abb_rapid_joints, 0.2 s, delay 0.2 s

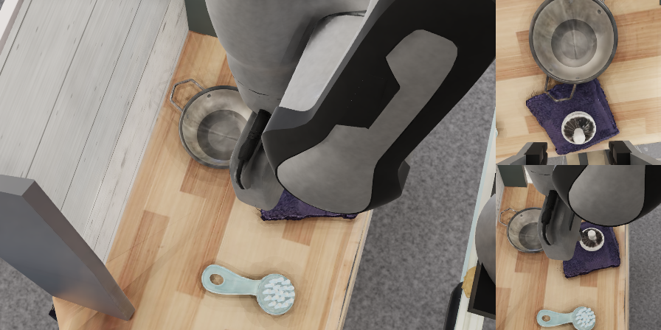R joints -3 0 -2 -171 2 159 46, 267 -22 93, -20 3 -98, -14 -99 0, 47. Camera 239 263 804, 9 -32 -94, -96 -29 0
MoveAbsJ [-3.2,-0.4,-1.6,-171.1,1.8,158.9,46.4], vmax, fine, tool0;
g_MoveTo 47.2;

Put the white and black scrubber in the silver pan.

MoveAbsJ [-4.0,11.3,0.6,-172.2,6.4,172.1,43.1], vmax, fine, tool0;
g_MoveTo 37.7;
